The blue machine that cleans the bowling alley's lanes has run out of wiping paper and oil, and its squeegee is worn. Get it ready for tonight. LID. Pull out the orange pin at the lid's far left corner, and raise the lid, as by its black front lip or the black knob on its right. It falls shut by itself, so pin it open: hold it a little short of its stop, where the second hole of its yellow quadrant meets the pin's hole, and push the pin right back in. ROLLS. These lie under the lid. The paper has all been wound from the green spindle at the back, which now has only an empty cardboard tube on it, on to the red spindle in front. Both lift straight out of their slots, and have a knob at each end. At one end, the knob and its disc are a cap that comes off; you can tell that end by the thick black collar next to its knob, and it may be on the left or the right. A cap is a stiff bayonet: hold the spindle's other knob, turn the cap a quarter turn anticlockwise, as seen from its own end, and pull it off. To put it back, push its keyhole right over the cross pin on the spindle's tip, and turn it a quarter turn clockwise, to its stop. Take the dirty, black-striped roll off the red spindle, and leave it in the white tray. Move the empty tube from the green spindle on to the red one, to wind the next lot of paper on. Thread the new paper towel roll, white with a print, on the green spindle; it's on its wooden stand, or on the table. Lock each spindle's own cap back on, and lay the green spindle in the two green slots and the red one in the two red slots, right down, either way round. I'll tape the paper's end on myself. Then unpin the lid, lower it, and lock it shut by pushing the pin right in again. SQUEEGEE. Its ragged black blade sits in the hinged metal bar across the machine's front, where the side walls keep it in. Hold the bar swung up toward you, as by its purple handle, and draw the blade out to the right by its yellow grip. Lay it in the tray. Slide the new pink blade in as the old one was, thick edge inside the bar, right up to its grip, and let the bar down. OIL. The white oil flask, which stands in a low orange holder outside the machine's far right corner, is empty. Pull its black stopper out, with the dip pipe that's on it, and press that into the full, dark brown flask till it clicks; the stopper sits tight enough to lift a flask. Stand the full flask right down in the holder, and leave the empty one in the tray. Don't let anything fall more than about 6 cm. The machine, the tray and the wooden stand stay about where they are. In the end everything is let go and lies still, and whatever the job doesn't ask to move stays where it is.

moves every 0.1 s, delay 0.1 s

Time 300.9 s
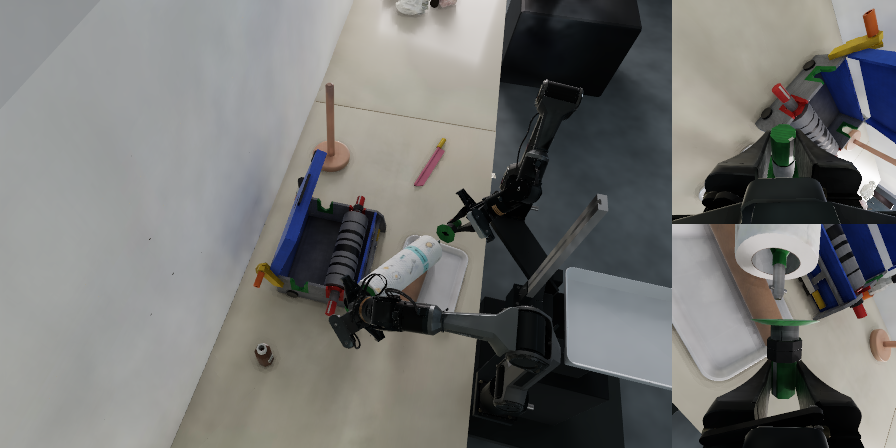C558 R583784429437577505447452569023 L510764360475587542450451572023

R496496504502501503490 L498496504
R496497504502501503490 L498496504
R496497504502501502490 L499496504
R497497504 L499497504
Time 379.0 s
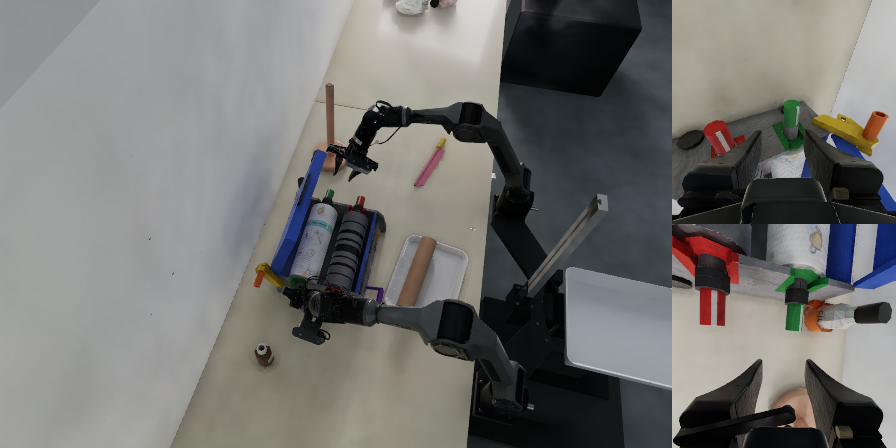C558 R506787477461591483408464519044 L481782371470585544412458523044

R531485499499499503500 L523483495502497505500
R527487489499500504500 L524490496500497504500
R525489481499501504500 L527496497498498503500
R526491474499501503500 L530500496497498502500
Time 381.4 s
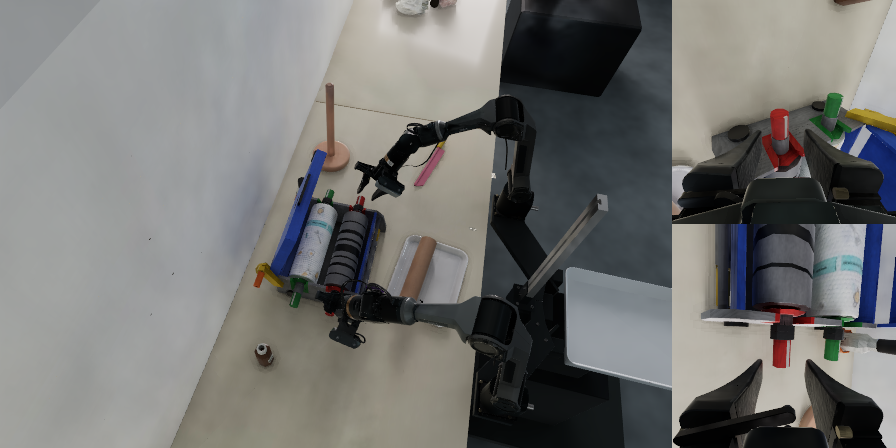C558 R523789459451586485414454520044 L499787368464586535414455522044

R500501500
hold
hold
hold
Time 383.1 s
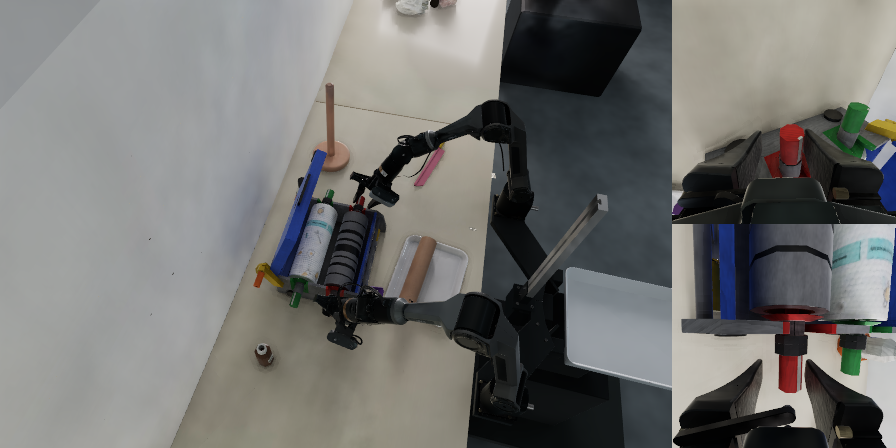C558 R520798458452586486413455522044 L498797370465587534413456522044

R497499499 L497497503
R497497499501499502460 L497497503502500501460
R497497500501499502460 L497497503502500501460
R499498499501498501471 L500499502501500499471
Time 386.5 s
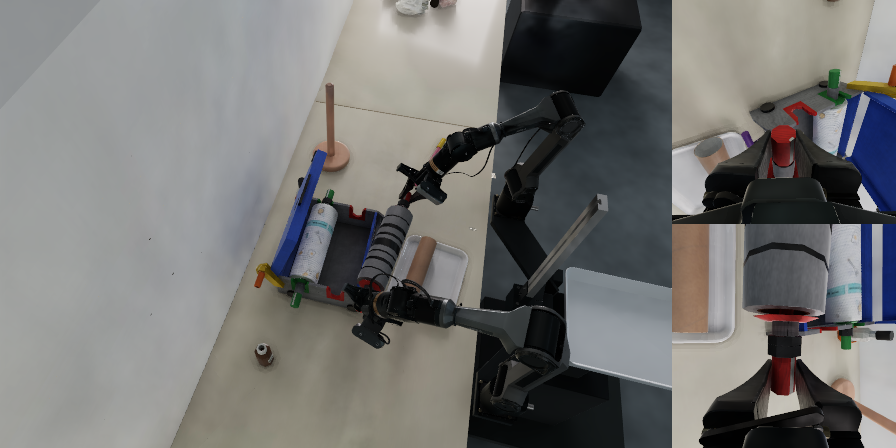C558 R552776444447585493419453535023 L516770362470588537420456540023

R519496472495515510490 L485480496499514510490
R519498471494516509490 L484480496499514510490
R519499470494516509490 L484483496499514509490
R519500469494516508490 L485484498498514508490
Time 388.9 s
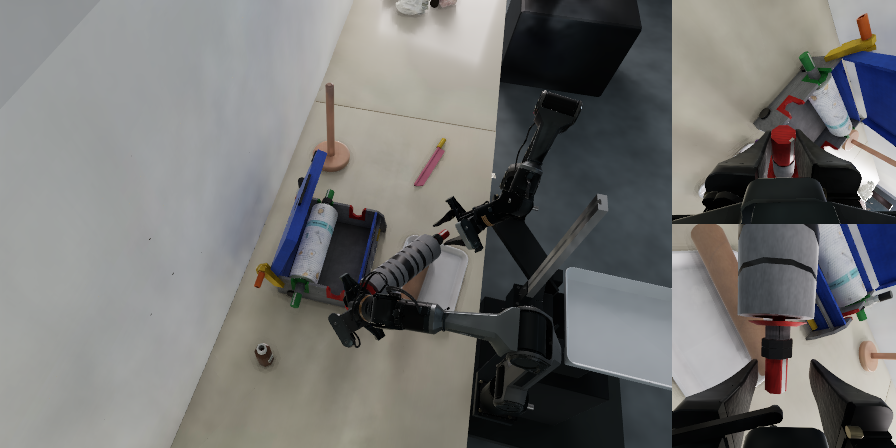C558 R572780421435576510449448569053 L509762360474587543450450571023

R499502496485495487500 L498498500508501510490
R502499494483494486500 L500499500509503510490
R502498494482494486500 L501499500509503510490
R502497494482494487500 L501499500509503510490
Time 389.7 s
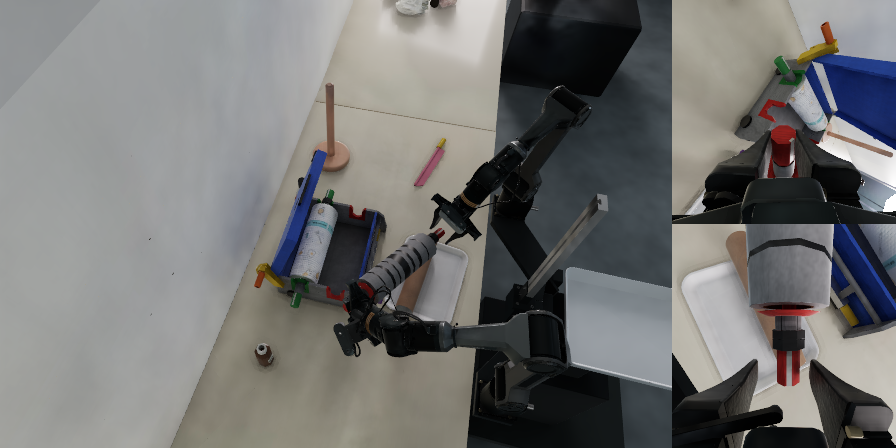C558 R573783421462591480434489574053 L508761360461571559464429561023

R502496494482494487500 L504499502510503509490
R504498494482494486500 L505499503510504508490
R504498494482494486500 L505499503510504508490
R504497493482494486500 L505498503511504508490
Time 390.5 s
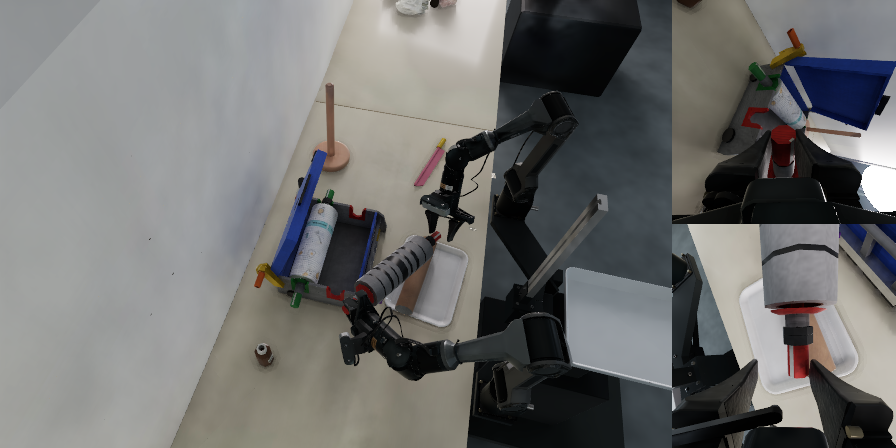C558 R574783419495584445432537563053 L508761359451548573486413548023

R502495495495499499500 L506500506506502498490
R502496495497499500500 L506500505505501496490
R501496495497499500500 L506500505505501496490
R501496495497499500500 L506500505505501496490
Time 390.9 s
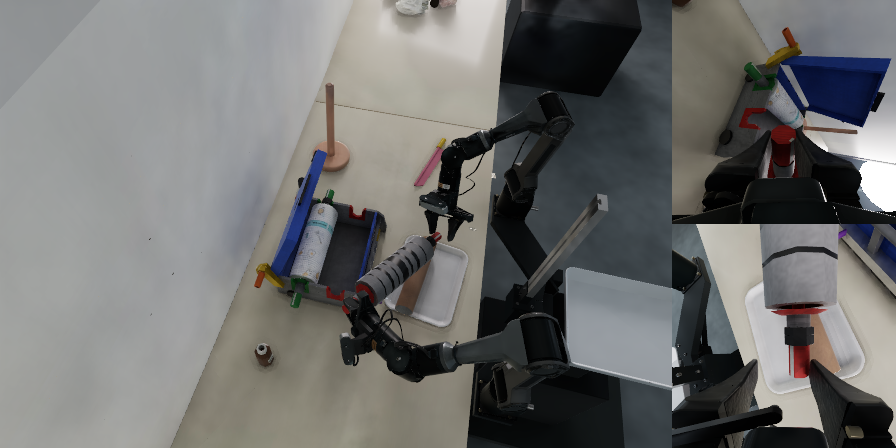C558 R574782419496583444432538562053 L508761359451547574488413547023

R501496496 L506500505504501496490
R501498497 L505500504504501497490
L503499503503500497490
L502499503503500498490
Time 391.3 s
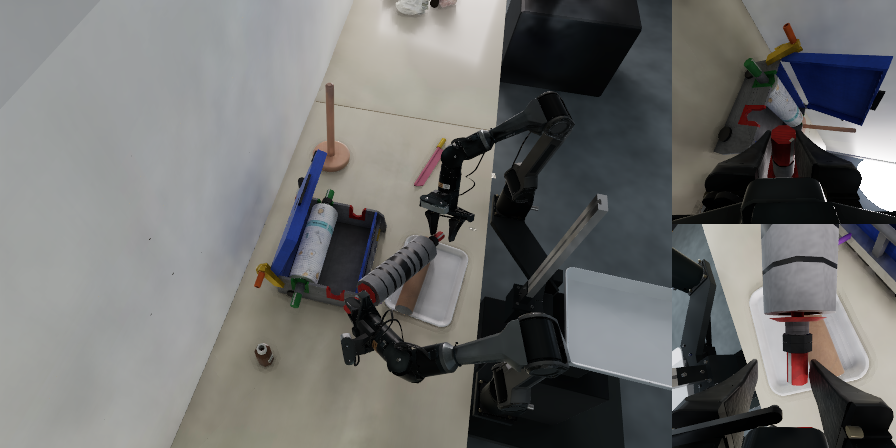C558 R574781418497581442431540560053 L509761360453545576484411543023

hold
L501502500497502502490
L501502499497502502490
L501502499497501502490
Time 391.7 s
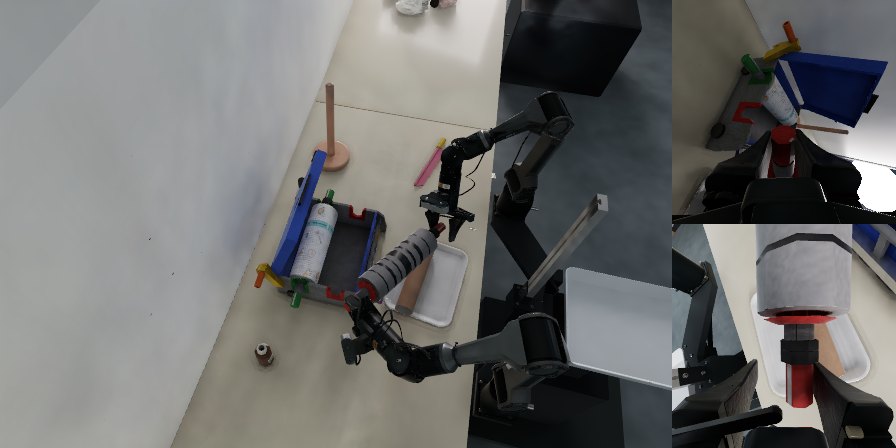C558 R574781418497581442431541560053 L509761360453544576483411541023

L501502499498501502490
hold
hold
hold
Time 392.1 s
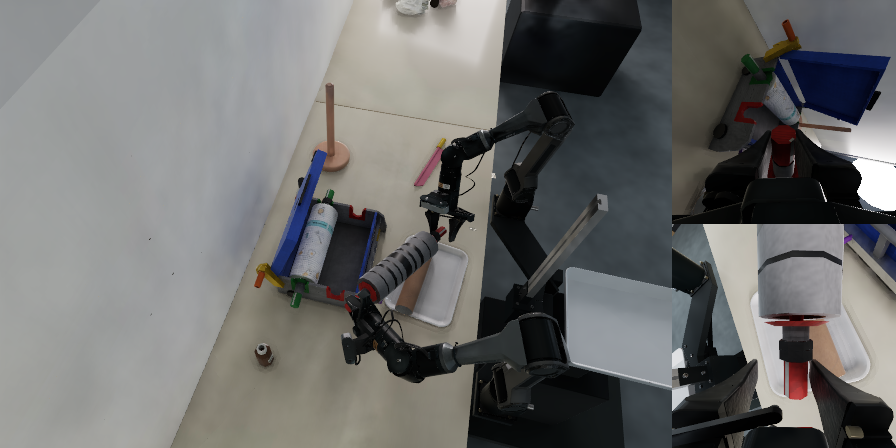C558 R574781418497581442431541560053 L509761360453545576485411543023

hold
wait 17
R499502502
R497504504499499501500
R496506505
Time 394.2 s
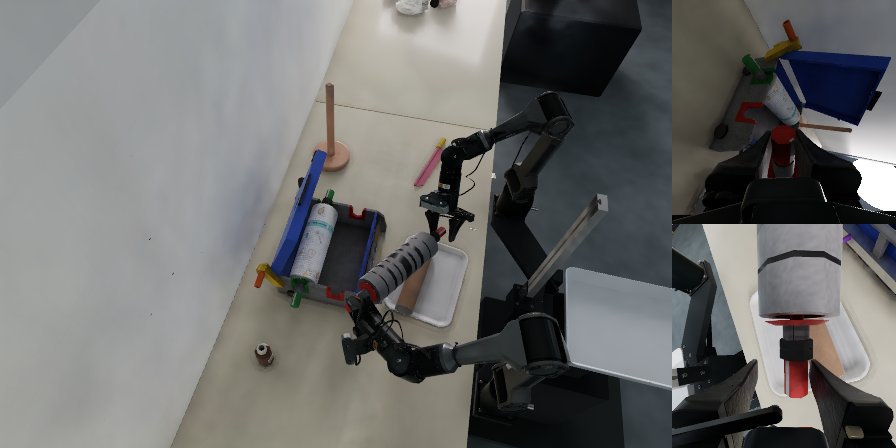C558 R574782418496581442431540560053 L509761360453545576485411543023

R495507506499498501500
R496506504
R496504503498500501500
R497502501
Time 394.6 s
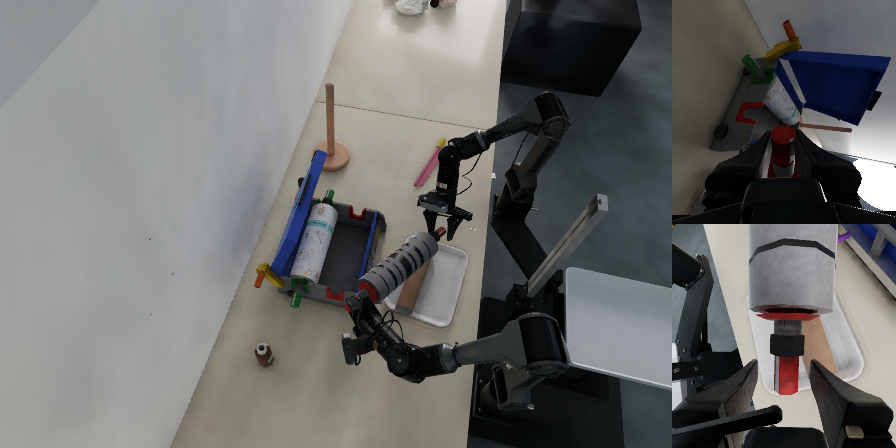C558 R573783420497581442429539558053 L509761360453545576485411543023

R498501500
R498501500499501500460
R498501500499501499460
R498501500499501499460
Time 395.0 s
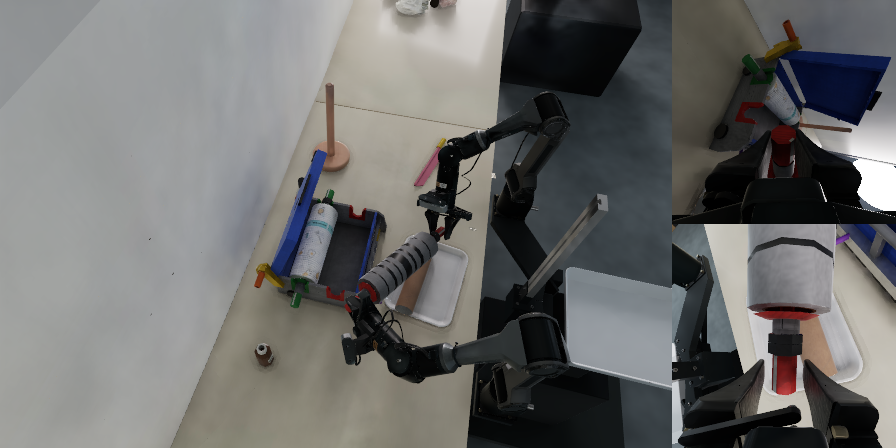C558 R573784420496581441428539558031 L509761360453545576485411543023

R499500500499500500477
R499499500500500500477
R500499500500501500477
hold
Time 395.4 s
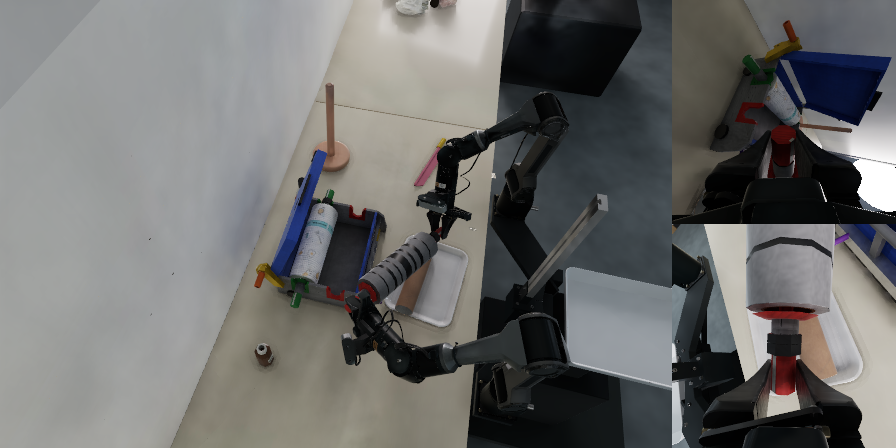C558 R573784420496581441429539558023 L509761360453545576485411543023

hold
R500499500502501502490 L500500501498500499490
R499499500505501505490 L500500501496499497490
R499500501509503509490 L499500501494498495490
R499500502512503512490 L498498500492498494490
R498500502514504515490 L498498500491497493490
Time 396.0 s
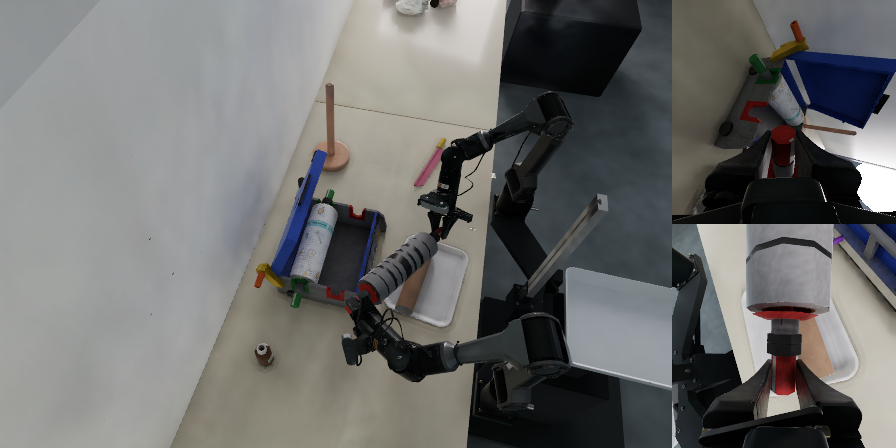C558 R573784420491583445428533561023 L509762360454550574480414546023

R497499502516505516490 L497498500489497492490
R496499503517506518490 L497499499489496491490
R495498503517506519490 L496499499489496491490
R495497503517506519490 L497498499489496491490
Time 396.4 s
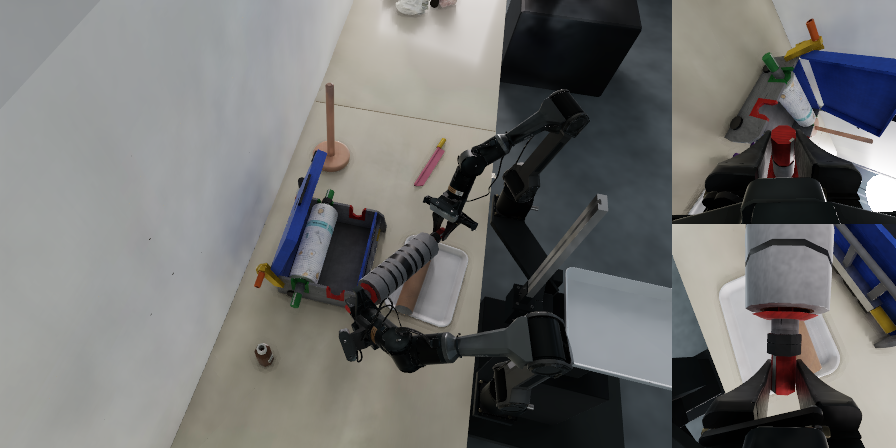C558 R573784420475589461428510569023 L509762360458562566470422555023

R495497502516506519490 L498498500489496491490
R496498503517505519490 L498498500489496491490
R497499504517505518490 L497499500489496491490
R497499504517504517490 L497500500490496491490
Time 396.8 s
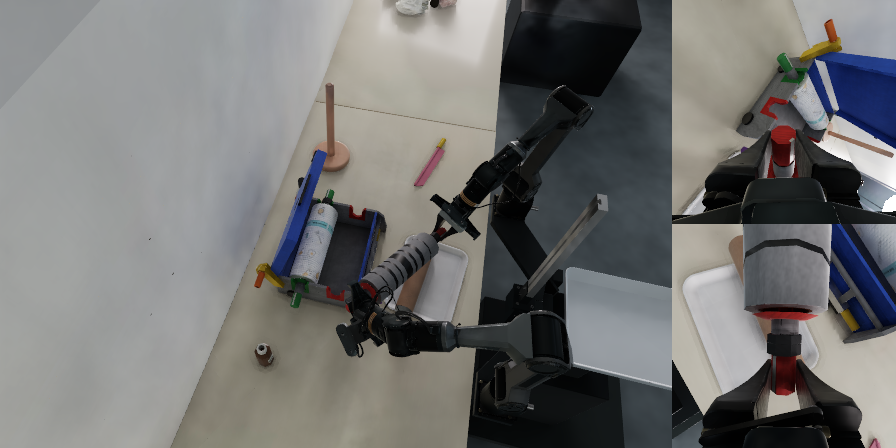C558 R572784421456588481434482573023 L510762360463574557460433562023

R497498506517504517490 L497500500490496491490
R498498506515504515490 L497500500492497493490
R498499506513504513490 L496499500493497494490
R499499506510503510490 L496499501494498496490
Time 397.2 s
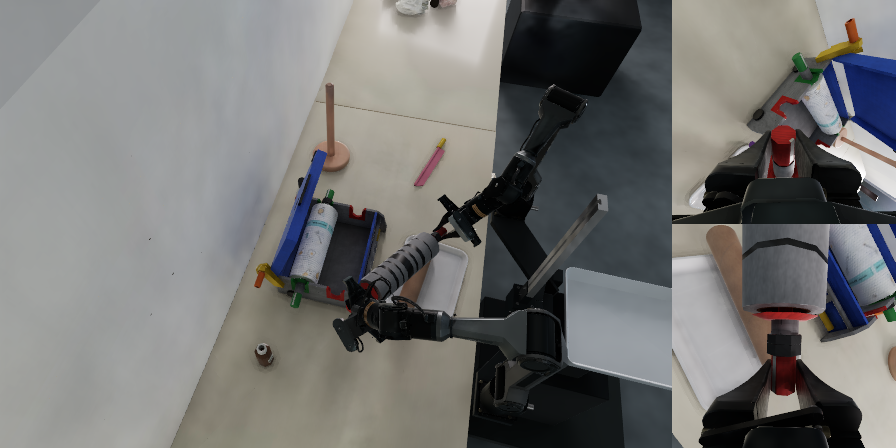C558 R572783422441581496442460571023 L510762360470583547452444567023

R500500507508503508490 L496499501496498497490
R501500507507502506490 L495499501497499499490
R502501508506501505490 L495498501498499500490
R503501509505501504490 L494498502
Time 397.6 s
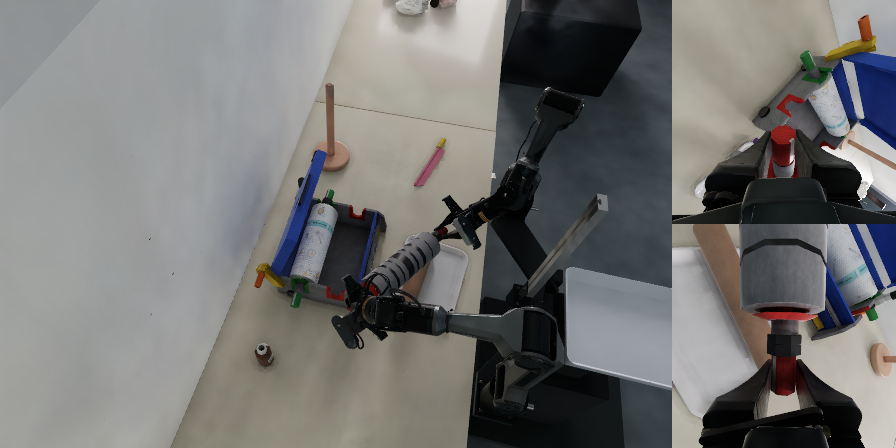C558 R572783423435576503447452569023 L511762360474586543448450569023

R504501510505501504490 L494498501498500501490
R507502512504500502490 L491496500499499502490
R509503515503500501490 L490495498500499503490
R512505519503500501490 L491495496500498504490
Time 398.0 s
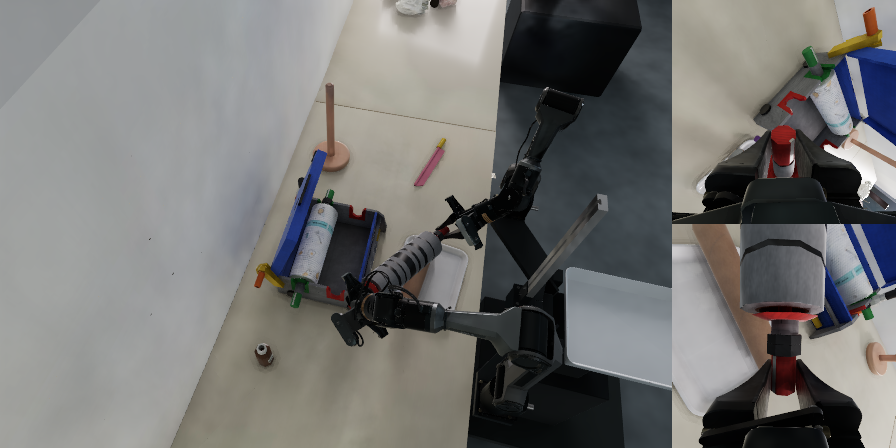C558 R574783423433574504448450569023 L512763361477587543447452570023

R513506521504501501490 L489495495500498505490
R511507520504502500490 L487495493500497505490
R510507521505502500490 L485495491499497506490
R510507522506502500490 L483495490499496507490
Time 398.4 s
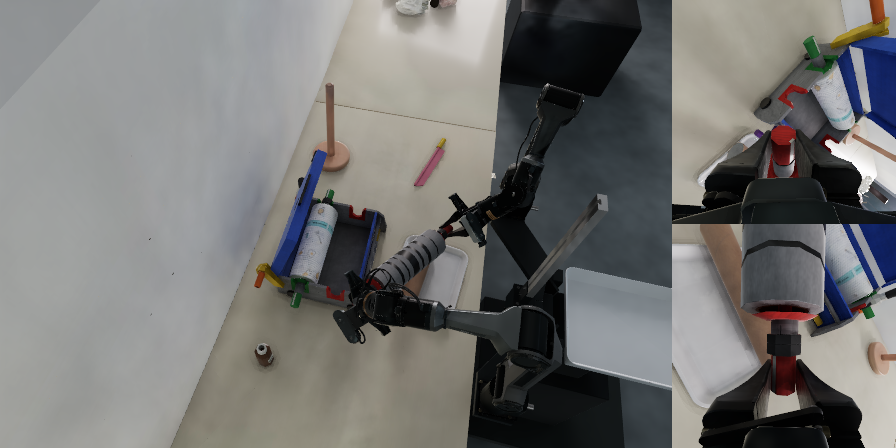C558 R576783425432574501447451569023 L514763363480588544447453571023

R510507523506502500490 L481495489499496507490
R510507523506502500490 L480495488499495508490
R510508524507503500490 L478494486499495509490
R510508525507503500490 L478494486499495509490
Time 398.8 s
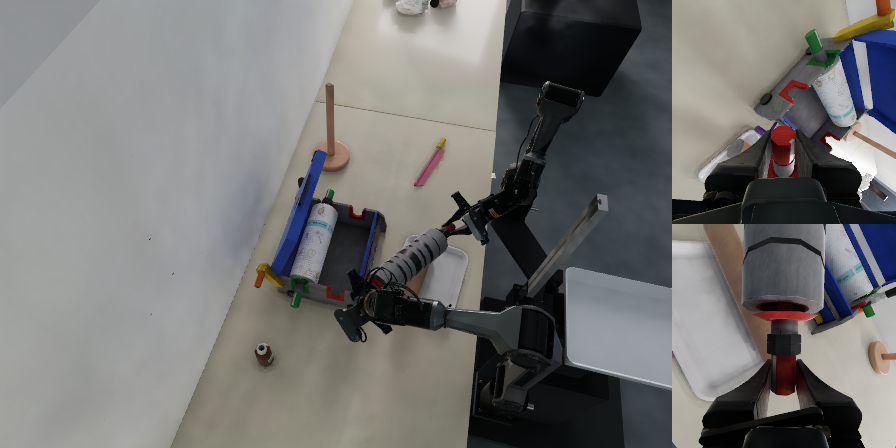C558 R579784427432574501447450569023 L515763364482588544447453571023

R508505519505503500490 L479494488499496508490
R505502512503501500490 L485495492499497507490
R501498503 L498498502
R499497501 L507502507500503498490
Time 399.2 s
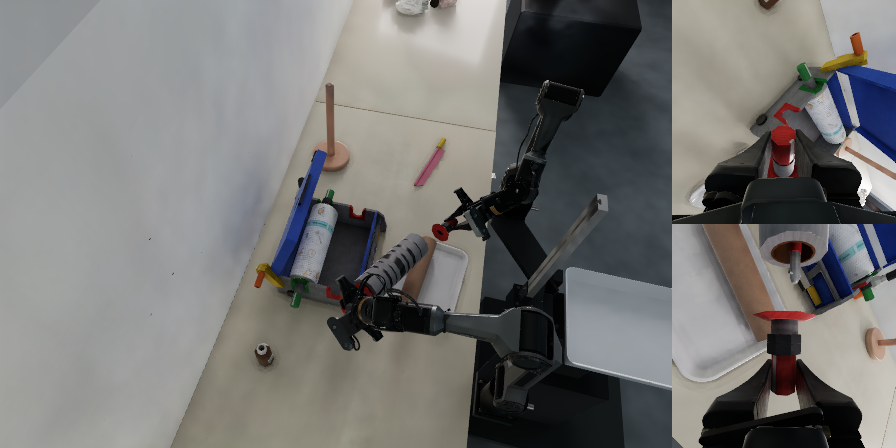C558 R582787433434575507448448568023 L507761358470586541447449568023

R499497501 L509502507500503497490
R499497501 L508502505500503498490
R499498501 L507502504500502498490
L505502502
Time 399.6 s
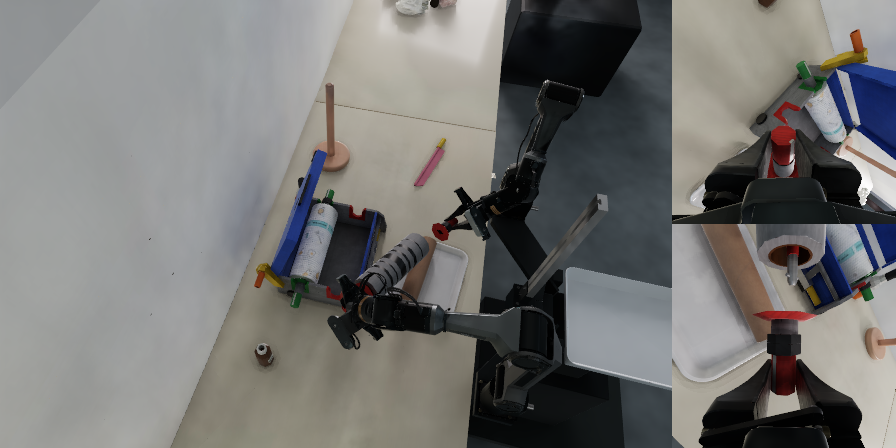C558 R582786433434575506449448569023 L508761359471586542448449569023

L504501501
L503501501
hold
hold
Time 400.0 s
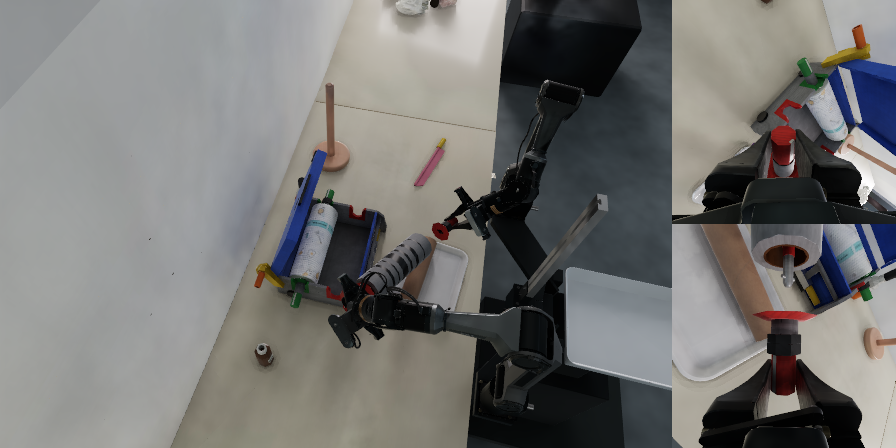C558 R582786433434574507449448568023 L508761360472586542448450569023

hold
hold
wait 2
R502496504499498499490 L509504499501498498490
R505492508498496497490 L518508498501497496490
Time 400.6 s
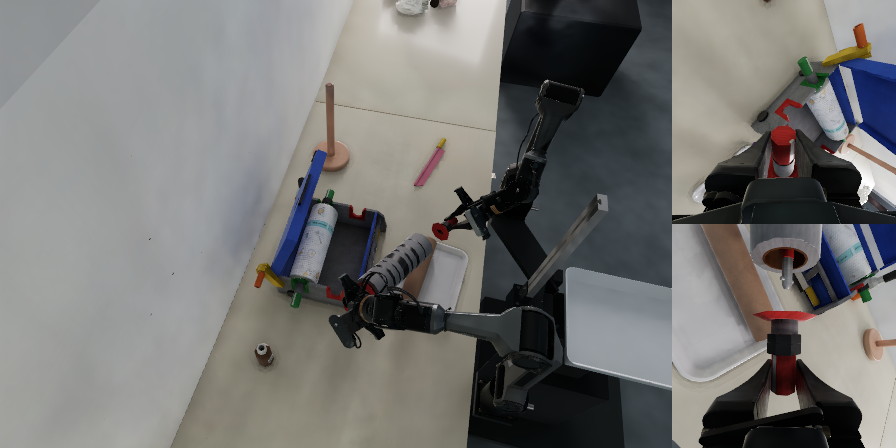C558 R581786433433574506448448568023 L509762359472586542448450569023

R510489513498493494490 L529512497501494494490
R515488517498493492490 L534514496501492493490
R513493511499494493490 L523510496501493495490
R513492509499493494490 L522510495501493496490
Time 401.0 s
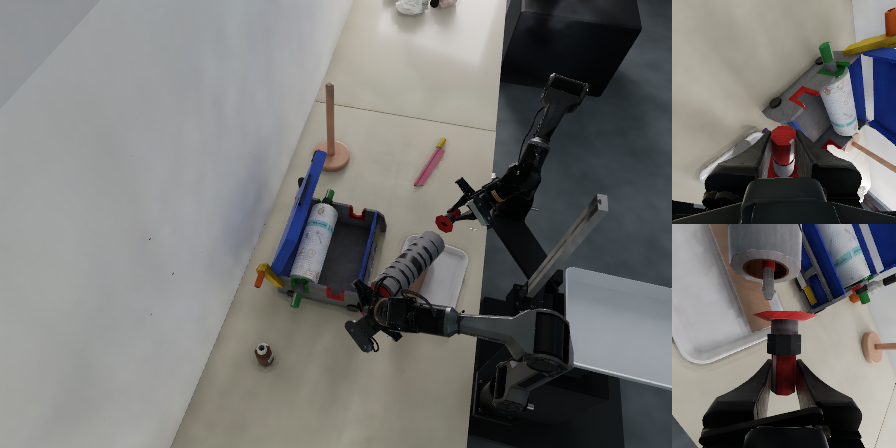C558 R585781438436577500440451563023 L521766358478588541439455565023

R512488510498493494490 L525512494501493496490
R510489508498494495490 L522510495500494497490
R509485507497493495490 L525512496501493495490
R509482507496492495490 L528513495501492495490
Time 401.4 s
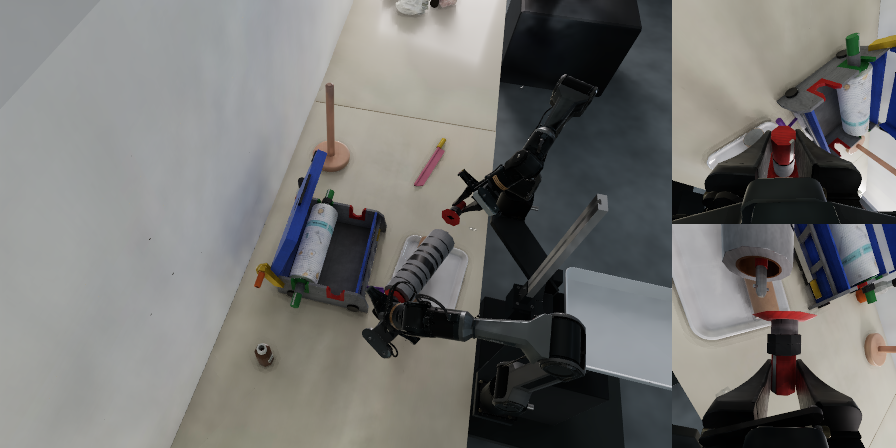C558 R588779443441580497434454560023 L529769357480589541433458561023

R507483504496492497490 L522511495500493496490
R506482501496491497490 L525511496501493495490
R506480502496491497490 L527512495501492495490
R503482500497492498490 L522511495500494496490
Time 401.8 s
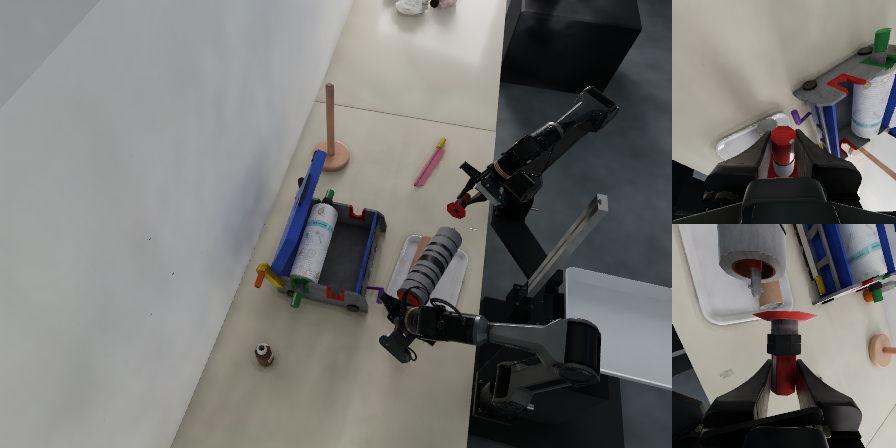C558 R591776446446584492428459555023 L539772355484590540425462555023

R503482495497490499490 L525512495501493495490
R502481494497491499490 L528513495501492495490
R500483495497493500490 L523511496501494496490
R500484491497493499490 L525512496501493495490
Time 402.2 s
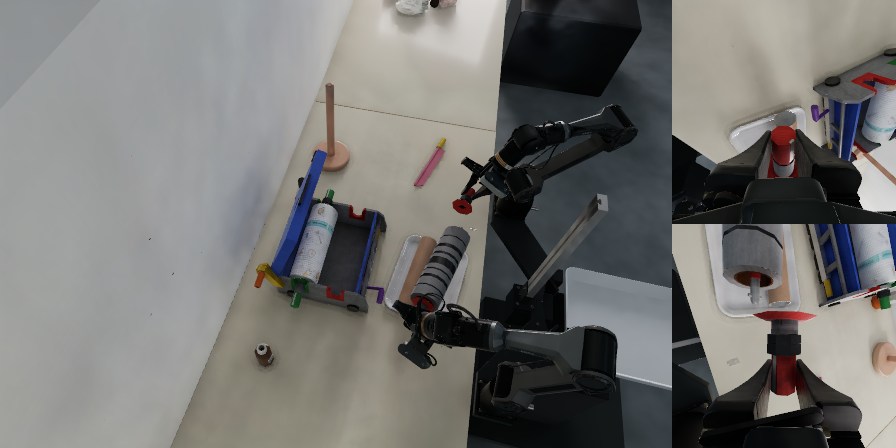C558 R594771447452587486420463546023 L551777353488591539418468548023

R500486488498492499490 L528514496501493495490
R499488489498494499490 L522511497501494496490
R497496486498495499490 L519516497500494496490
R496501482498495498490 L518519498501494496490
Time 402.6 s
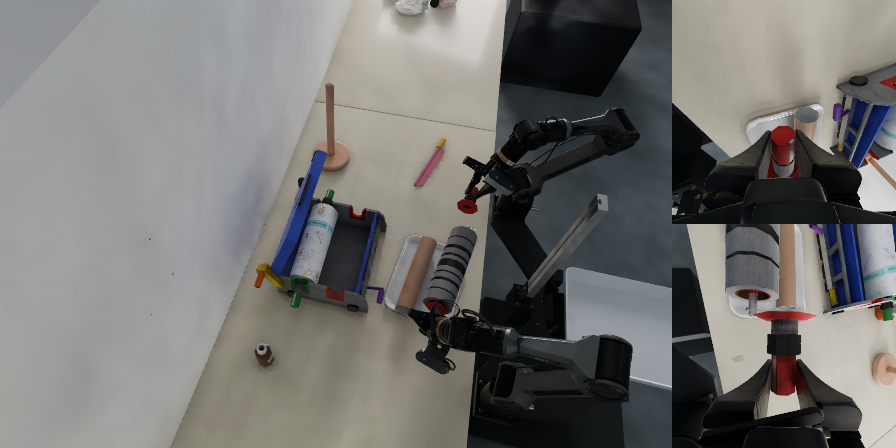C558 R596769445455588483416465541023 L559780352491591539414473543023

R493507477498497498490 L515525498501495497490
R490512476498499499490 L510527499500496498490
R489515475496501497490 L502525500
R490517475495501495490 L498524501
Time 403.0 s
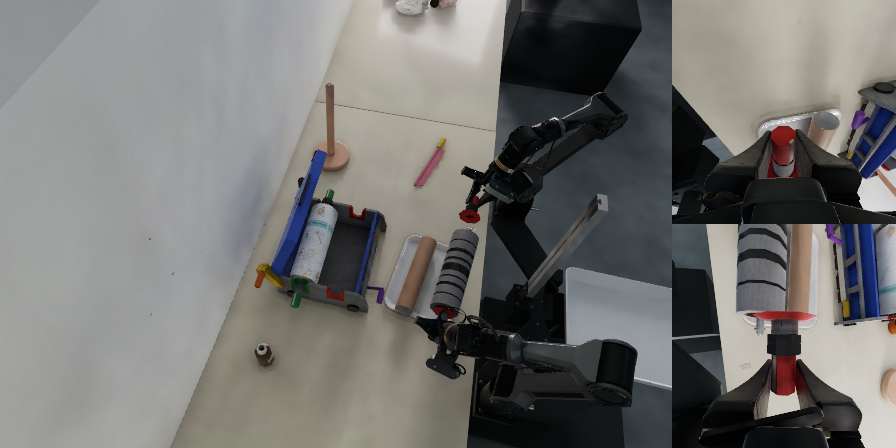C558 R596773438460589480412468535023 L565788351493592540410477537023

R490516474494501493490 L495522501500500501490
R490515472493502492490 L494522500
R492517473493502492490 L494521500
R494519476493502492490 L493521499
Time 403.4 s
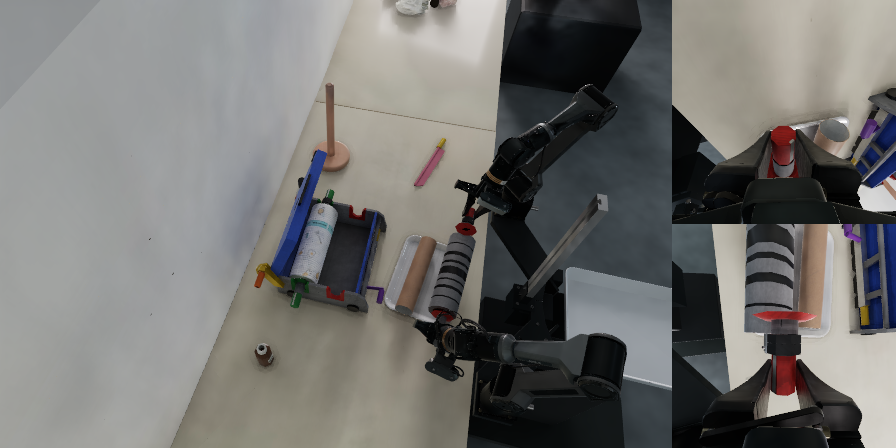C558 R594780431469593478409478535023 L565795352493591540410477537023

R494524483493502492490 L493521498
R493528488493502491490 L494521498
R493524493495502495490 L495515498
R493517495496502498490 L497510497
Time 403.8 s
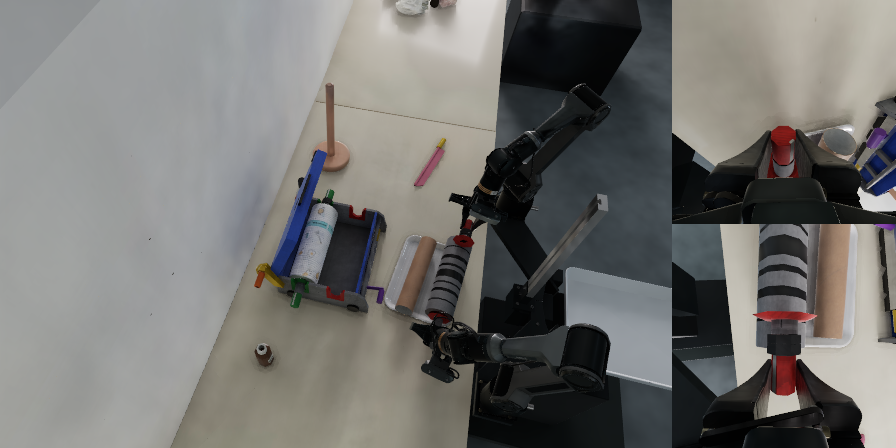C558 R593787427479594473407489535023 L563800353492591541410476536023

R495513497497502500490 L498506497
R497511499498503499490 L500505497
R499510499 L495504482
R500508500500502498490 L490503468
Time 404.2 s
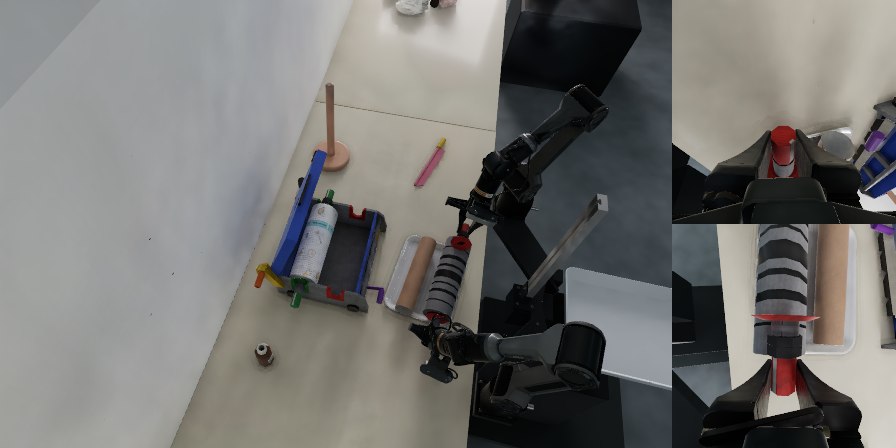C558 R592789426476593471408488537023 L562801352491591541410475535023

R501507500500502497490 L492503472
R502507501500502497490 L492502469498502499490
R503507501500502497490 L490500465498502499490
R503506500500501497490 L487499459498503499490
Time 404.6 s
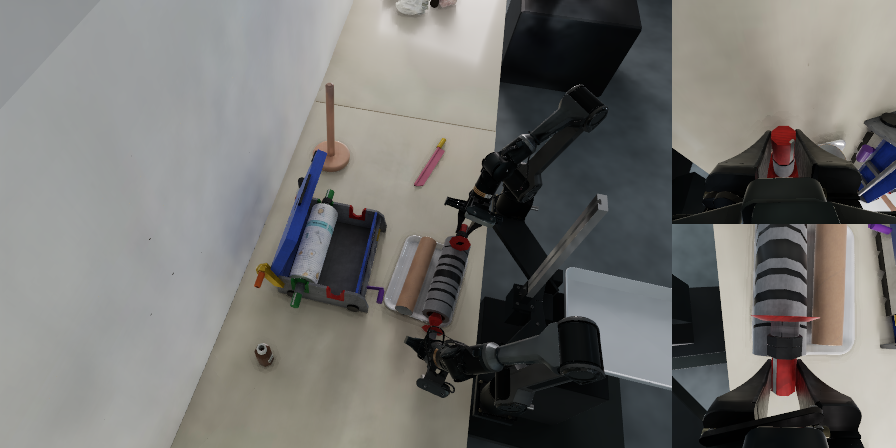C558 R591789426476592471408488537023 L559801343491591540409476534023

R503505501 L490499471498503499490
R503504501 L491498470498504500490
R503503501 L490497466497503500490
R503502501 L487495459497503500490
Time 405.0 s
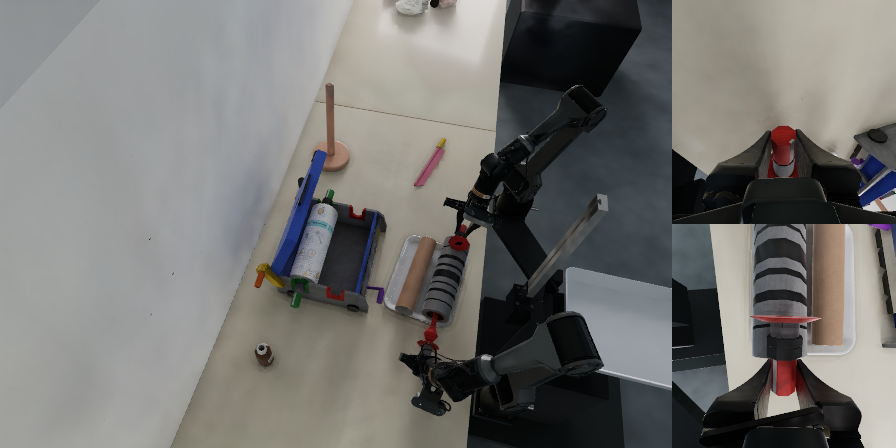C558 R591790426476593470409489539023 L554800331490592539409476534023

R503502501 L491496471497504499490
R502501501 L492495471497504499490
R502501501 L491492467496503500490
R502501501 L489490461496503500490
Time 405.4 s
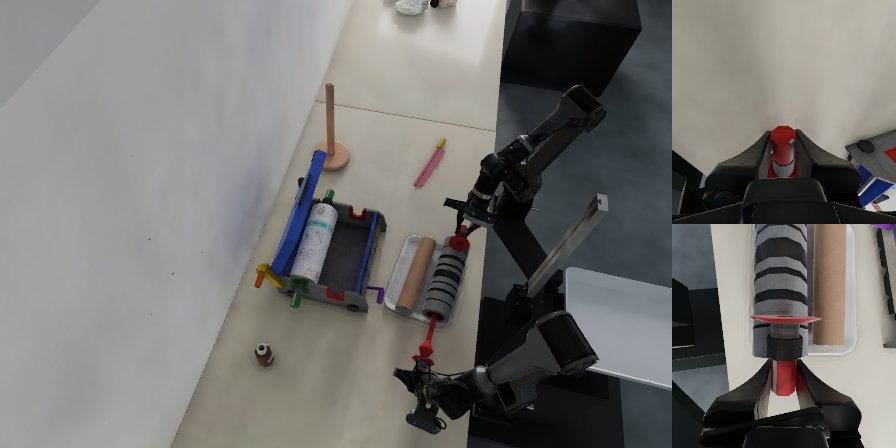C558 R591790426477593470408489539023 L550798322489593536410475535023

R502501501 L493493471497503500490
R502501501 L493493471497503499490
L492492468497503499490
L489489461496503499490
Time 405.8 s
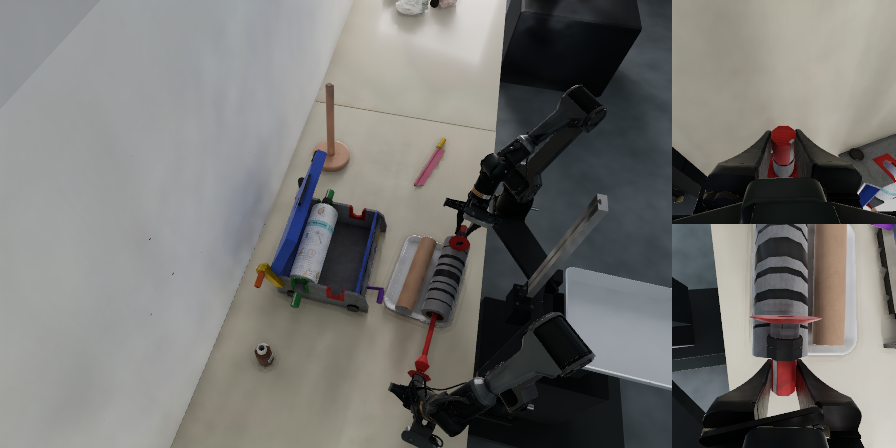C558 R591790426477593470408489539023 L546794312487594533410475537023

L488491458497502499490
L489493458498502498490
L490496462500502498490
R502497500 L492497465500503498490
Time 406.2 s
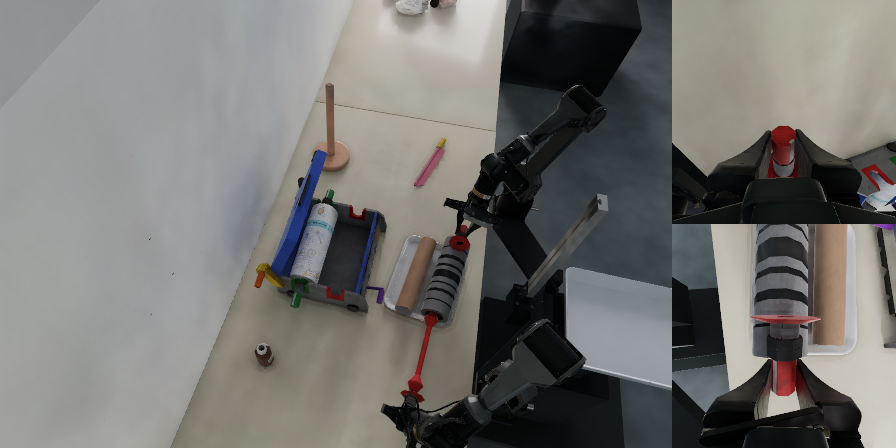C558 R591790426477593470408489539023 L540791299486594530410475536023

R502493500 L493497467500504498490
R502487500 L494497469500504498490
R501481500 L494497469500504498490
R491480509501500502490 L493497470500503498490
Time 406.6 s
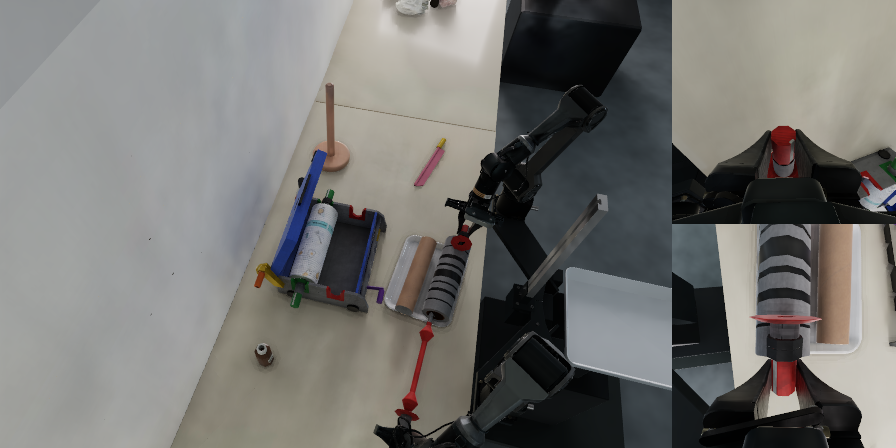C558 R593790426481594471408493538023 L536789289486594530410475536023

R477478517501501506490 L493497470499503498490
R464482523500502511490 L483501485499503498490
R457487524500502514490 L473505500499503498490
R460489517499502514490 L476506506500503498490
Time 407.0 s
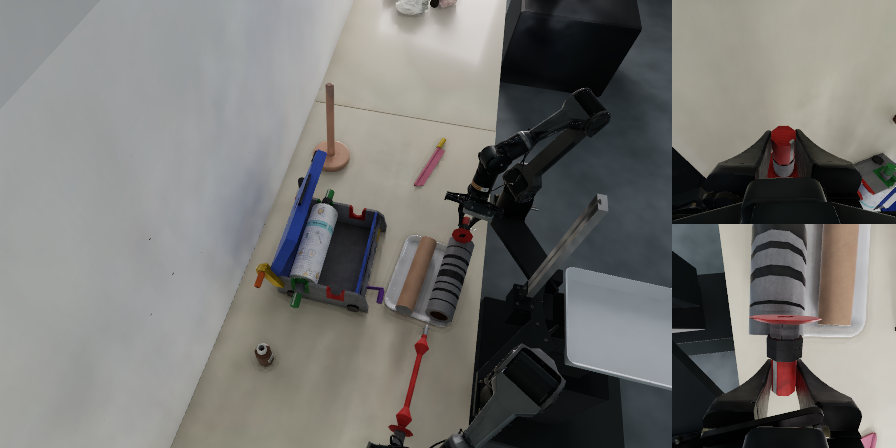C558 R593790435484596475407494537023 L530788282486594530411475537023

R460493516499502513490 L475506511
R461496516499502513490 L475506511
R462498517500502513490 L475506510
R468497514501502511490 L480505507
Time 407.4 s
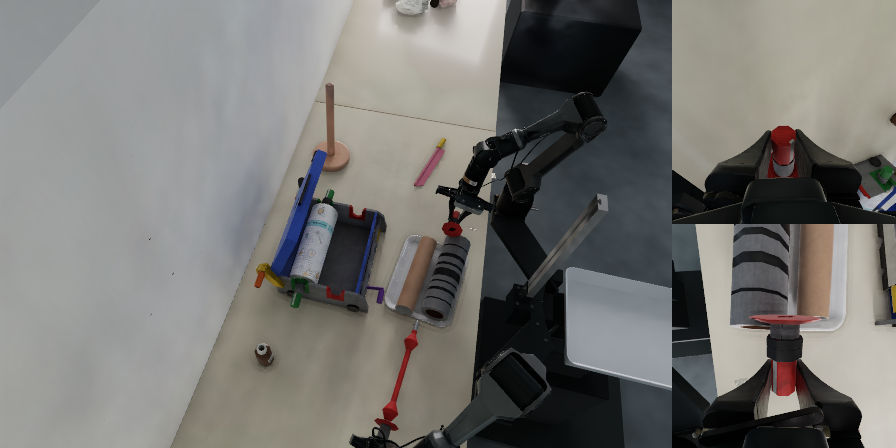C558 R587791439480595474408491537023 L523790286489594531411477539023

R472497512501502510490 L482505505
R475496511501503509490 L484504504
R476496511501502509490 L485504503
R476495510501503509490 L487504503
